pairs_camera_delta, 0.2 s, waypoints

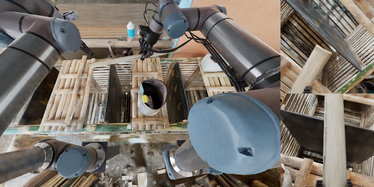R 9 -228 655, -37 48 80, -28 -88 40, 34. L -271 -223 561, 21 19 96, -72 -63 29, 61. Camera 774, 1 -41 -91

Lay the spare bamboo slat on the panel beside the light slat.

R: position x=+0 y=+0 z=+0 rotation rx=+0.0 ry=+0.1 rz=+0.1 grip=-34 | L: position x=+31 y=-3 z=+9 rotation rx=+1.0 ry=+3.5 rz=+3.7 grip=+1
